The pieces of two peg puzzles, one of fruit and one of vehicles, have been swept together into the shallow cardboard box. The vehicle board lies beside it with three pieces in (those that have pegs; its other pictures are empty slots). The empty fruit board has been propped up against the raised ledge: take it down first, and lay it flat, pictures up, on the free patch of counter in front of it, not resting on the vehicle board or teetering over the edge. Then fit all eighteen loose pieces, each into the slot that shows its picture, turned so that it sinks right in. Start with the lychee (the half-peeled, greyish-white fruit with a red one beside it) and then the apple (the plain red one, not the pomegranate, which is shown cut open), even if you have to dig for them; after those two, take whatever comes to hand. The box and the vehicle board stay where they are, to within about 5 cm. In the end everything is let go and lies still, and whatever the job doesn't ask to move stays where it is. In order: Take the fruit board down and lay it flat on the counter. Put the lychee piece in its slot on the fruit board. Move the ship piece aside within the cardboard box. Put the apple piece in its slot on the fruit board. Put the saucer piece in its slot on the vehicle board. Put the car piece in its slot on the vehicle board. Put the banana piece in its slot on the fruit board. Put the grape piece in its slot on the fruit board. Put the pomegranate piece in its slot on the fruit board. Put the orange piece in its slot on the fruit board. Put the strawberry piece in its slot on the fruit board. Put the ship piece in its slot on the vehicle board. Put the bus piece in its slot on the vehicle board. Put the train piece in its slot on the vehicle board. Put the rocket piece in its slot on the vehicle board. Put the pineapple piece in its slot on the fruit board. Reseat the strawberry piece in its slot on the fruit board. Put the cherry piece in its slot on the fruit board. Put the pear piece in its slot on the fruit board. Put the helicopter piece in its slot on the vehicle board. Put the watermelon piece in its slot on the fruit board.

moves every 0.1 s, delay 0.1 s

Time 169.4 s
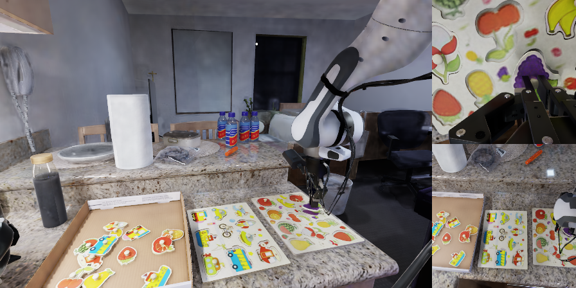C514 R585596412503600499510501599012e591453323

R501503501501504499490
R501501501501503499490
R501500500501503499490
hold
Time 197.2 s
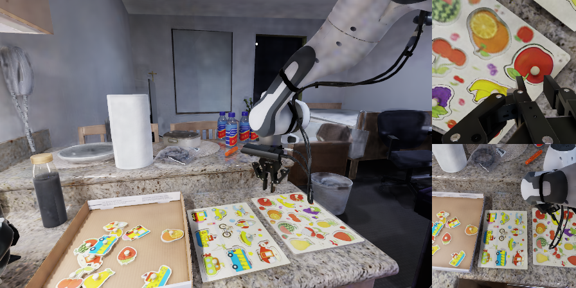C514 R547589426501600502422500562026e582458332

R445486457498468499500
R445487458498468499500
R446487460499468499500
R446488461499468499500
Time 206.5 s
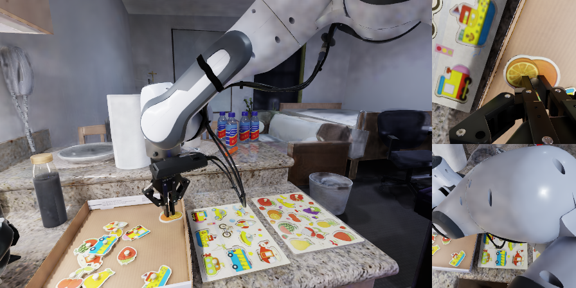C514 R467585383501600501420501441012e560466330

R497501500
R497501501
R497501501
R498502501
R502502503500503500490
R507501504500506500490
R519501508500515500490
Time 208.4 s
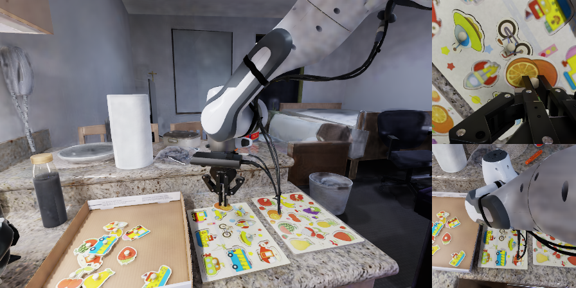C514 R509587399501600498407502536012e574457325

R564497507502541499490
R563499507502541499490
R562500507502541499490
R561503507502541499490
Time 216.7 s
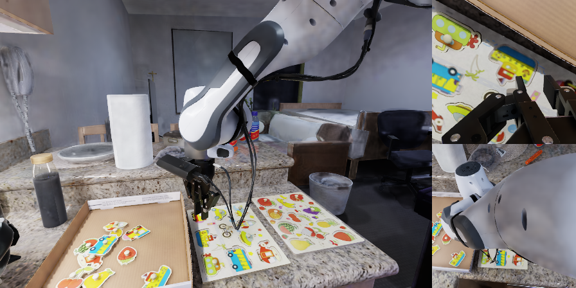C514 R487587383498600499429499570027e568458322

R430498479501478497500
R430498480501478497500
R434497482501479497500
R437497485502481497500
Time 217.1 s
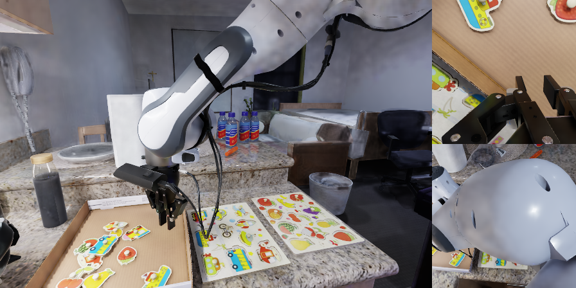C514 R465588373498600499415499553027e558464325

R447496489502484497500
R455495493502486497500
R469494498502489497500
R479493502502492497500
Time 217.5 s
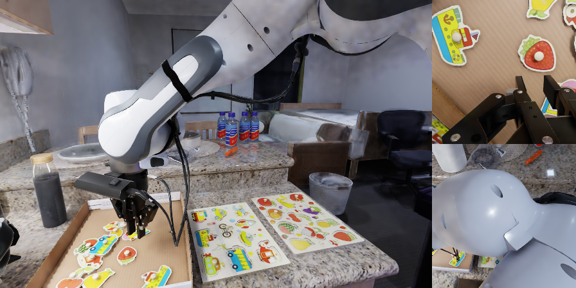C514 R448589367498600498408499538027e549471327

R490492506502495497500
R497490507502497497500
R501489507503498497500
R503489506503498497500
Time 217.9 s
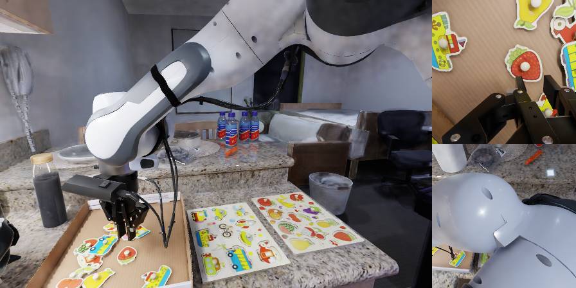C514 R443590366498600498406499534027e546475328

R504489505503499497500
R504489505503499497500
R503490504502499498500
R502492502
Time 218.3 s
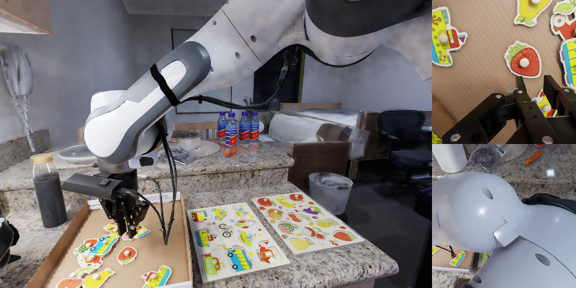C514 R444589367500600499406500533027e546475328

R503495500
R503497500
R503498499
R502499499
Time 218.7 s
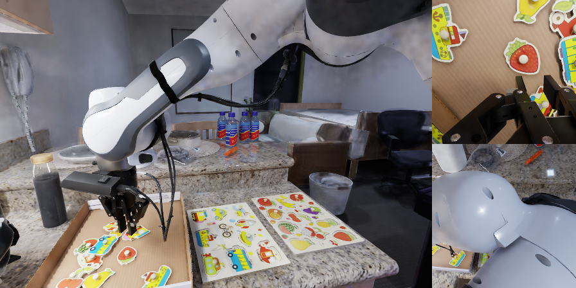C514 R444588368501600500405501532027e546475328

R502499499
R502500499
R502500499
R502501499
R502501499
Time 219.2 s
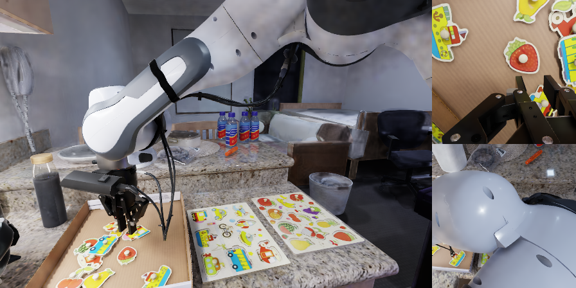C514 R444587368501600500405501533027e546475328

R502501499
hold
hold
hold
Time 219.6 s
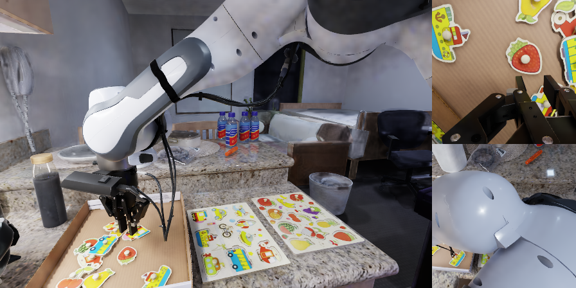C514 R444588367501600500406501533027e546474328

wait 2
R499506499
R498511496
R498523493
R496533491
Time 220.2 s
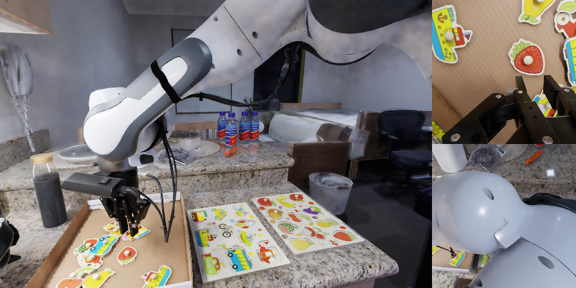C514 R445589367502600500406502533027e546474328

R495537493
R493537496
R493530500
R493522503
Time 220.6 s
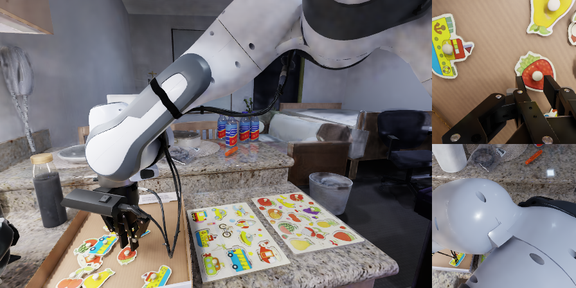C514 R446597363502600499406502533027e545476328

R493514504
R493509504
R493509504
R493509504
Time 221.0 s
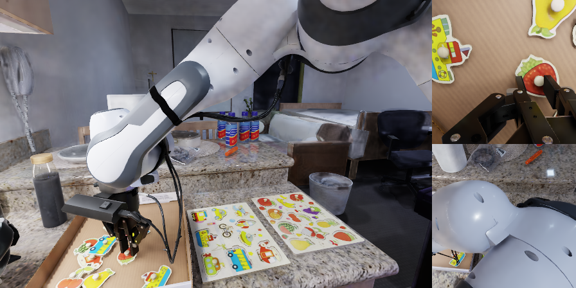C514 R445599363502600499406502533027e544477329

R494508504
R495505503
R495501502
R496500502
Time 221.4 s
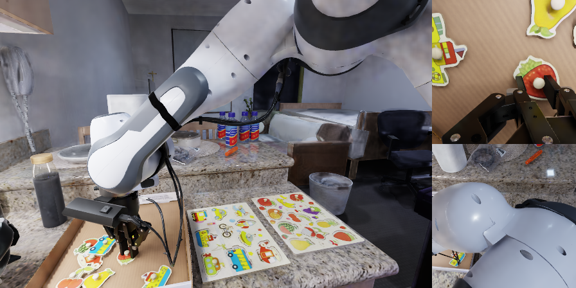C514 R445601364501600500406501533027e543478329

R497500501
hold
hold
hold
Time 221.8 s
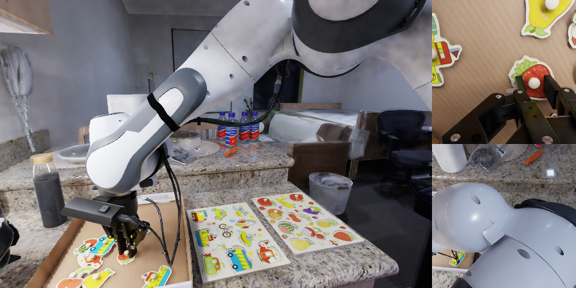C514 R444601364500600500406500533027e542479329

hold
hold
R501500500499500500473
R501500500499500500473
R502500499499500500476
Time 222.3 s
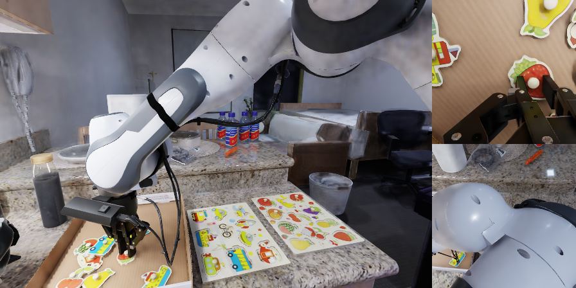C514 R443601365500600500406500533018e542479329

R502501499499500500487
R502501499499500500487
R502501499499500500487
R502501499
R502501499
R502501499
R502501499
R502497499
R502493499
R502482499
R502471499
R501459498
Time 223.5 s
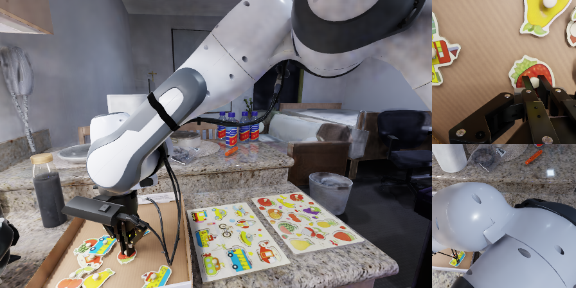C514 R444601365500600500406500534012e543479329

R500448497
R500451496
R500459496
R501472496
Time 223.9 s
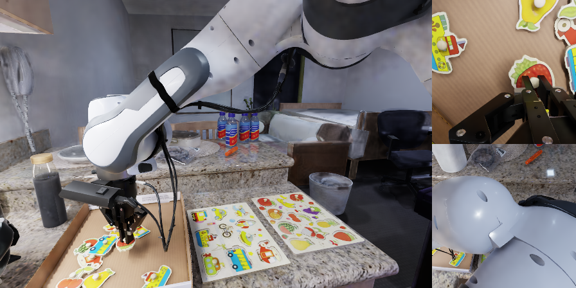C514 R444591365500600500406500534012e545475328

R501482496
R501488496
R500490496
R500490496
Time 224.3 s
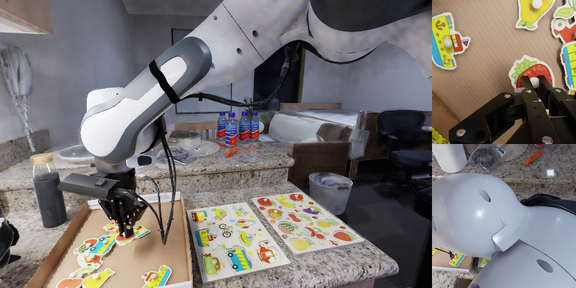C514 R444588365500600500406500534012e546474327

R500490497
R500491498
R501494499
R501498500
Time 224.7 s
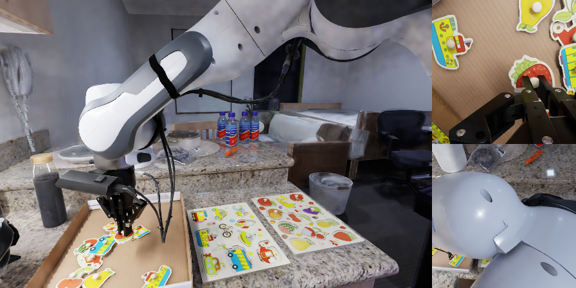C514 R444586364500600499406500533012e547473327

hold
R501502500
R501502500
R500502499
R500502499
R500502499
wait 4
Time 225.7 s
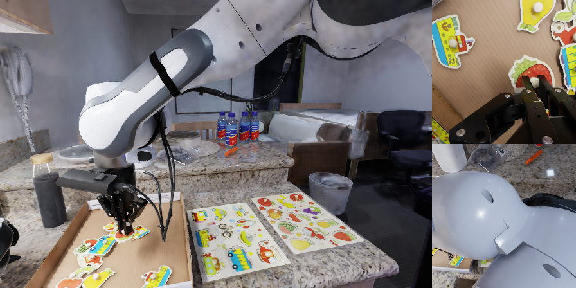C514 R444585364501600499406501533012e547472326

R505501501501499500490
R512501502501497500490
R530500505501493500490
R546498507501490500490
R565496509501486501490
R577494509501484502490
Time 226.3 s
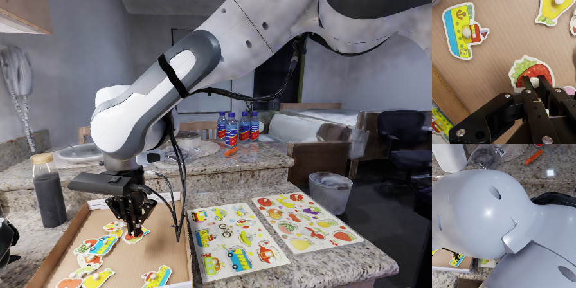C514 R452587366502600499404503526012e551470326

R585493508501482502490
R589492506502482502490
R590492505502481501490
R589492504502481501490
